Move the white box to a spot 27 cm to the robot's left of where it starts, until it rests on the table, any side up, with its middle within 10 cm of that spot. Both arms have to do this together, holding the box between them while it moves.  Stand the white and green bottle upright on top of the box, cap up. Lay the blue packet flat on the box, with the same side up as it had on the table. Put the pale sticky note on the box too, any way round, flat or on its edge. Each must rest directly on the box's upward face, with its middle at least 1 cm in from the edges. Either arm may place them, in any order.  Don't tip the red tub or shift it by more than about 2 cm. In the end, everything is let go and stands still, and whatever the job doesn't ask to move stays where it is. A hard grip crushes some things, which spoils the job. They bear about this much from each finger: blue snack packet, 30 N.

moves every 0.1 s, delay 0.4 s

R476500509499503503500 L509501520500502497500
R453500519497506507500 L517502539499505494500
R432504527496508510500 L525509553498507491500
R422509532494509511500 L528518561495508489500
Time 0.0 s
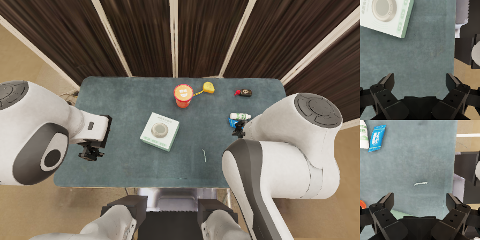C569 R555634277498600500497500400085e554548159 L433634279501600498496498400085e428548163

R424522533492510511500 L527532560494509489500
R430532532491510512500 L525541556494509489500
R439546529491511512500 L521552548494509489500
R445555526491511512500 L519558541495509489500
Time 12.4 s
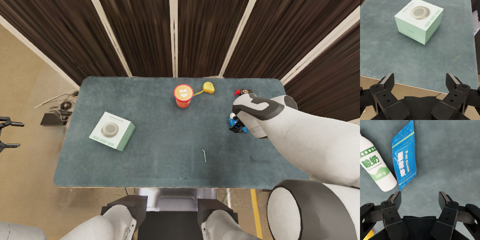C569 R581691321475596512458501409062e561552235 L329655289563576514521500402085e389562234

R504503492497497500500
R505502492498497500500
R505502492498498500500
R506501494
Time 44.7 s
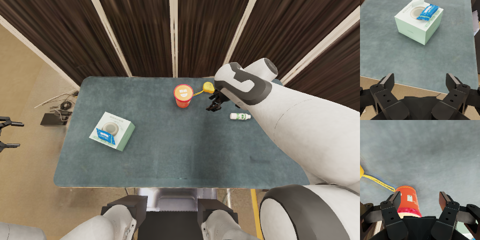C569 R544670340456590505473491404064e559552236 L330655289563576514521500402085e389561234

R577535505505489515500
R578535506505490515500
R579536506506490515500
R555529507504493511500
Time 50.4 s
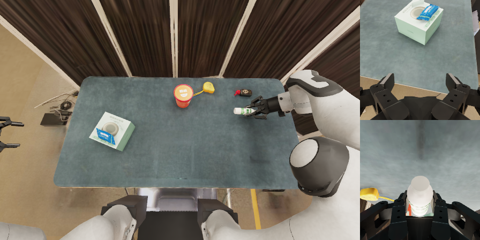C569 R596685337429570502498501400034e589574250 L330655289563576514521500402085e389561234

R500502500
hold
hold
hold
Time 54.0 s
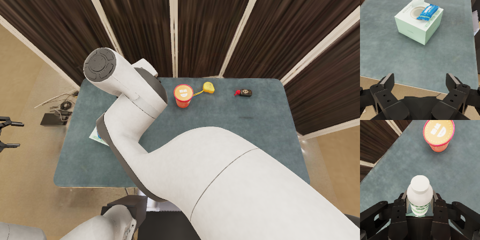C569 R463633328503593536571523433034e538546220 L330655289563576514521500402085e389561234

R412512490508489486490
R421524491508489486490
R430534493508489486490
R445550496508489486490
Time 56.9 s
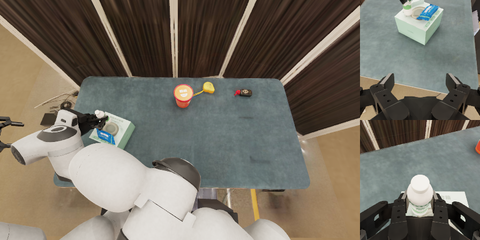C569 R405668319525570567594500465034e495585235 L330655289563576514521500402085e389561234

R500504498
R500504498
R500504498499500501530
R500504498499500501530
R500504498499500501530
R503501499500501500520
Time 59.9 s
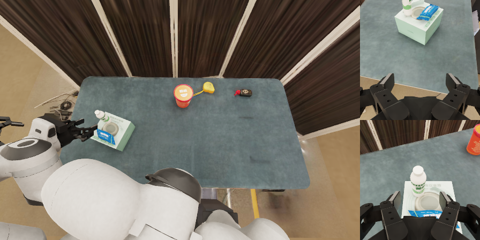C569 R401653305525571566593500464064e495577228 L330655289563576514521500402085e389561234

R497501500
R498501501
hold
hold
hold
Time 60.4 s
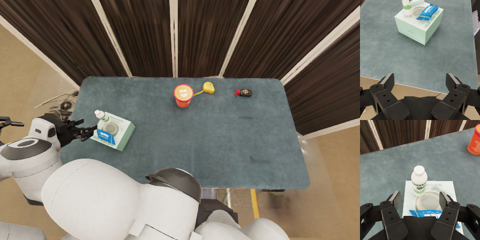C569 R400653305525571566594500465064e495577228 L330655289563576514521500402085e389561234

R498499500
R498499500
hold
hold
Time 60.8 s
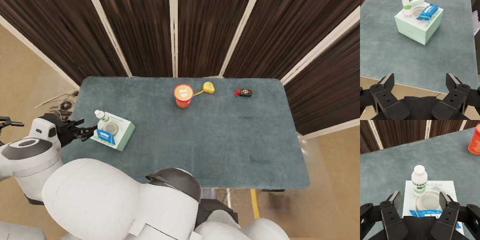C569 R400654305525571566594500465064e495578228 L330655289563576514521500402085e389561234

hold
hold
hold
hold
hold
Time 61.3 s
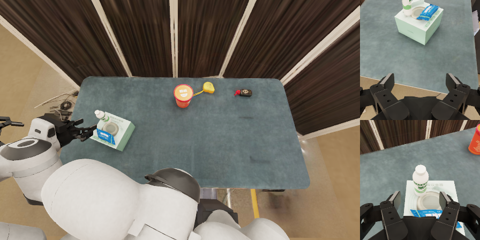C569 R400654305524571566594500465064e495578228 L330655289563576514521500402085e389561234

hold
hold
hold
hold
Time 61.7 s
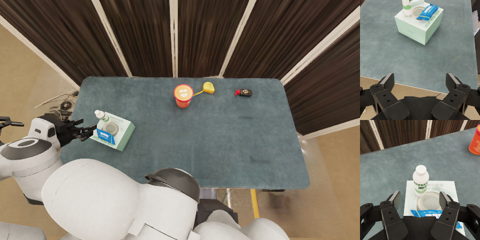C569 R399654305524571566594500465064e495578228 L330655289563576514521500402085e389561234

hold
hold
hold
hold
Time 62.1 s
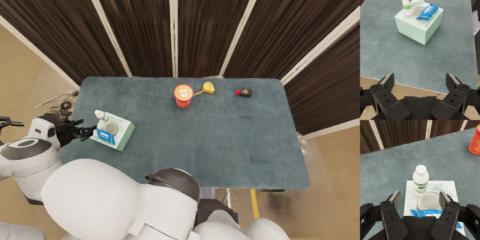C569 R399654305524571566594500465064e495578228 L330655289563576514521500402085e389561234

hold
hold
hold
hold
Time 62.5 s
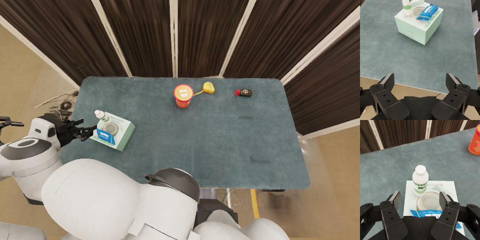C569 R400654305525571566594500465064e495578228 L330655289563576514521500402085e389561234

done
